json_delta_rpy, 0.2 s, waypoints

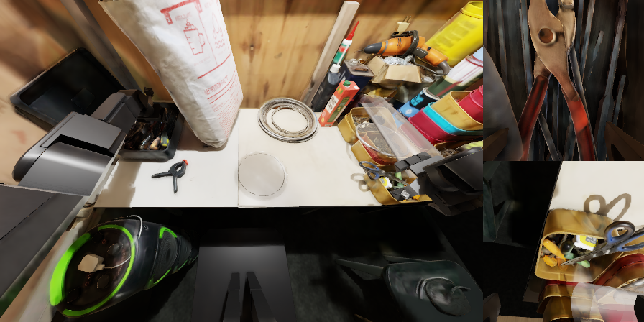R 343 -487 206, 13 -41 -90, 96 29 0, 99. L 729 407 94, 34 2 -94, 3 -100 -1, 67. Base. Camera 220 26 568, 51 -3 -86, -2 -100 2

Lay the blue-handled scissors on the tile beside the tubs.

{"right": {"position": {"x": 0.0, "y": 0.1, "z": 0.0}, "rotation": {"roll": 0.0, "pitch": -0.1, "yaw": 0.0}}, "left": {"position": {"x": -21.5, "y": 8.3, "z": 34.3}, "rotation": {"roll": -0.2, "pitch": -1.2, "yaw": 0.7}, "grip": 0.68}, "base": {"forward": 0.0, "left": 0.0, "turn_left": -0.2}}
